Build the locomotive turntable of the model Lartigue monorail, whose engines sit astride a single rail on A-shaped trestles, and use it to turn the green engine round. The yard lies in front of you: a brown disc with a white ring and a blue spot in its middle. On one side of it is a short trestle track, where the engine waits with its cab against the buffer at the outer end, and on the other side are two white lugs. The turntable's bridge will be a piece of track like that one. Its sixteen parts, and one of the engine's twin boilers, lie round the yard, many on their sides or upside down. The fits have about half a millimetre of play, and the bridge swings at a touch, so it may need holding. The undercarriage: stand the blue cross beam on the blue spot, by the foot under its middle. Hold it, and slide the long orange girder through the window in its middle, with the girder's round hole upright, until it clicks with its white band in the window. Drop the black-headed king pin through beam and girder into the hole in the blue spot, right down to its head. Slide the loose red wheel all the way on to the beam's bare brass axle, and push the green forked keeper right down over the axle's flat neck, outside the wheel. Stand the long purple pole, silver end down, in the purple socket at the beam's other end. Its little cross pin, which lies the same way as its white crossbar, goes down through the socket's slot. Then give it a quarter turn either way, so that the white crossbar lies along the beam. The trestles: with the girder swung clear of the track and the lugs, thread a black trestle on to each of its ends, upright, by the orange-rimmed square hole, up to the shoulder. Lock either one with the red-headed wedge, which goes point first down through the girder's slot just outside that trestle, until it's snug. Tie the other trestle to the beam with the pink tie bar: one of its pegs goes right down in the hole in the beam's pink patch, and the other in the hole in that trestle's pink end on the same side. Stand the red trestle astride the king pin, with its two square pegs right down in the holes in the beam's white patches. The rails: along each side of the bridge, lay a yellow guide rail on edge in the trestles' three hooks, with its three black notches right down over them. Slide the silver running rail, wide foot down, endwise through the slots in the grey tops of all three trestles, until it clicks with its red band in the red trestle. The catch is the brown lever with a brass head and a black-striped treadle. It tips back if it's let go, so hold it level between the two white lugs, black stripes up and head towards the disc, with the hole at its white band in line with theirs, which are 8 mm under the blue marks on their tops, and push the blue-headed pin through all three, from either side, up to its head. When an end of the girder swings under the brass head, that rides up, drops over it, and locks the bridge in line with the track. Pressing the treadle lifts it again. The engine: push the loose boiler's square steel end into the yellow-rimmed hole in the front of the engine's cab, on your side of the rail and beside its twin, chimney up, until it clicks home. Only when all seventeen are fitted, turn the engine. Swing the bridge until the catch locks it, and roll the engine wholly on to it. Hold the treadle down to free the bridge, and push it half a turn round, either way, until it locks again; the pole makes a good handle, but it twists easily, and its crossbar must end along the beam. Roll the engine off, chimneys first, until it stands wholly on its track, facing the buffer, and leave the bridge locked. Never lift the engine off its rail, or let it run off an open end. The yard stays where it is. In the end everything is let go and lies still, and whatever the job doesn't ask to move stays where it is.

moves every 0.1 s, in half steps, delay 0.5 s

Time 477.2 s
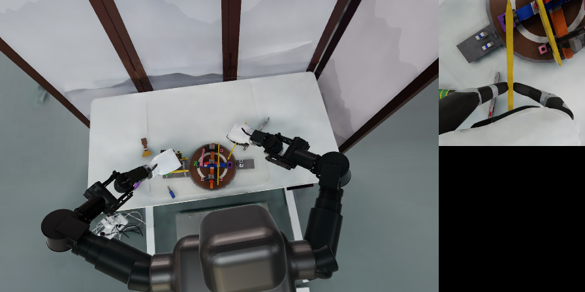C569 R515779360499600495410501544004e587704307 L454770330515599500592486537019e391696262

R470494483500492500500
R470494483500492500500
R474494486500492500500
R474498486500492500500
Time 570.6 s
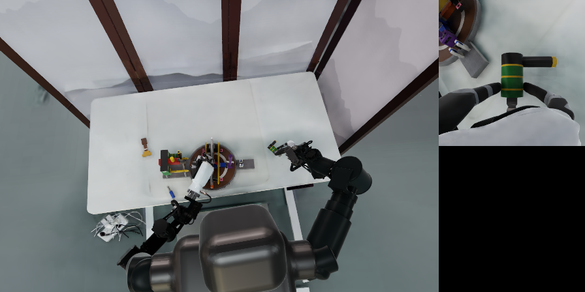C569 R561797358428569511556547568024e598701301 L476774343469546583590487541027e424764239

R483482495489510518490e498486500
R483482495489510518490e496484501
R478476500491510519490
R478478498491510519490
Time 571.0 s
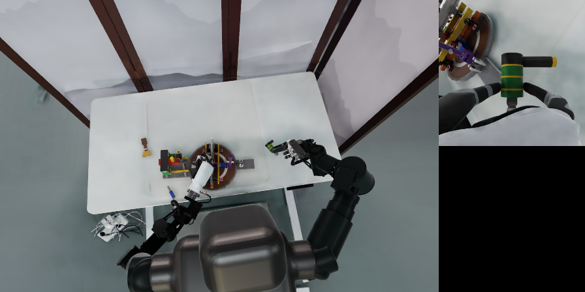C569 R558793358421560511554559560024e599699301 L476774343469546583590487541027e424764239

R481480495489510516490
R491492494492506511490
R488492496494506511490e491488503 L502496500505506507500
R483486493489510516490e491486503 L502490500510510514500
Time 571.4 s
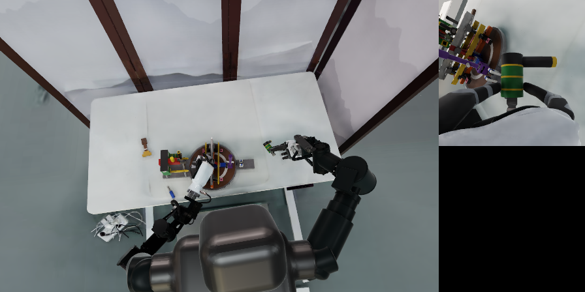C569 R554789357415550513550571551024e599697300 L476774343469546583590487541027e424764239

R472474499491508517490 L498488502513510518500
R482486499494504511490 L498490502510508512500
R485488495494506511490 L500488502508508511500
R481484493489508516490 L502482502512510514500
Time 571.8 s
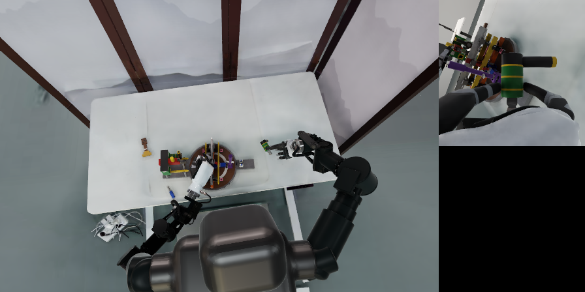C569 R551786356411542516545579543024e600697300 L476774343469546583591487540027e423764239

R481486491489510516490e494490501 L500480502514510516500
R488492496492508511490e489488504 L498486502508506511500
R476482498494504511490 L500484502508506511500
R474480496491506517490 L504478501512510516500
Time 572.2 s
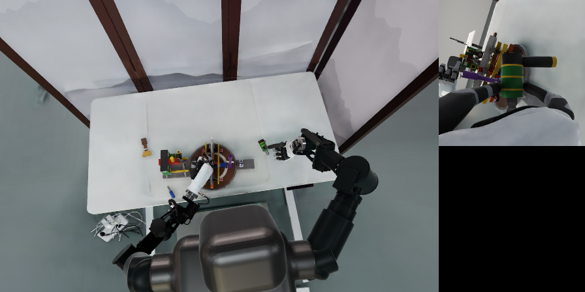C569 R547782356408534519539585536024e599695300 L476772343471537588594494534027e420762241

R477482492489508516490 L502474502514510516500
R489492494492508511490 L500480502510508512500
R487490494492508513490 L502480502510508512500
R481488491489508516490e496492501 L504476503514508514500
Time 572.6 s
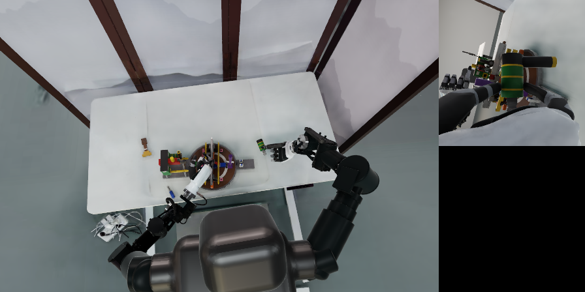C569 R545779355406526524532591527024e599694300 L476769343473528592596501528027e416760242

R479486491489508516490e493490503 L502474502516510517500
R476484496494504511490 L502480500510508512500
R477484494492506513490 L500480502510506512500
R477484492489508516490 L504478501514508514500
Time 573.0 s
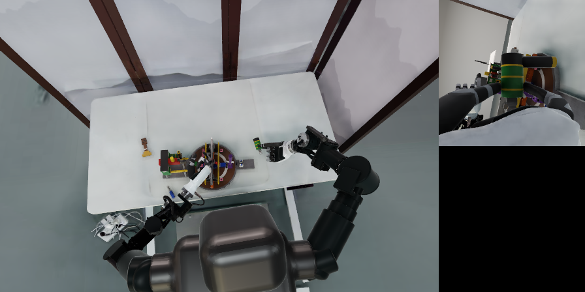C569 R540775355405518527524595521024e600694300 L477766343476518595597509523027e413757244

R480486489489508516490 L502476502514508516500
R487492492492508511490 L502482502510506512500
R485492492492508513490 L502482502510506512500
R481488493489510516490 L502480500514508514500
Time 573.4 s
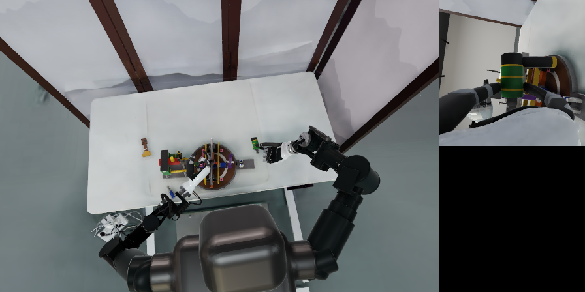C569 R537772354406510532515598513024e599693300 L477762344480508598597517518027e410755246

R479488491489510516490e498498500 L502476502516508517500
R485490492492506511490e496496501 L502482502510506512500
R481484495494504511490 L500484502510506512500
R477482494489508516490 L502482500514508514500
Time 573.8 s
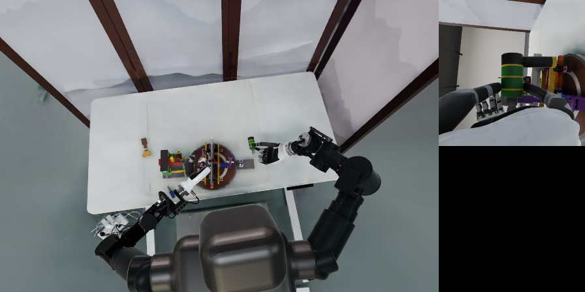C569 R533768353407502537505600507024e600694299 L477759344485498599595525515027e408752248

R477486490487510516490 L502480502516508517500
R485494492490508511490 L501484504510506512500
R487492494492508513490 L499484504510506512500
R483486493489510516490 L502484502516508515500
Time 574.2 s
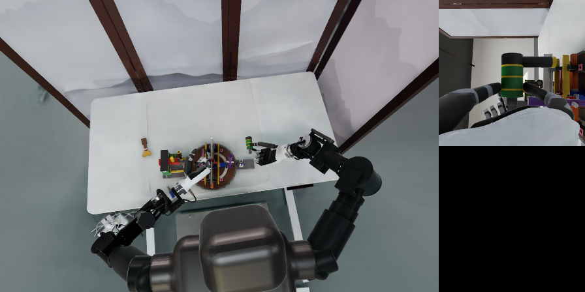C569 R530765352410495543495600500024e601694299 L478755344490489599593534513027e405750250

R479486491489510516490 L502482502516508517500
R487494494492506511490 L502486502510504512500
R487494494492506513490 L500486502512504512500
R481486493489510516490 L502486500514508514500
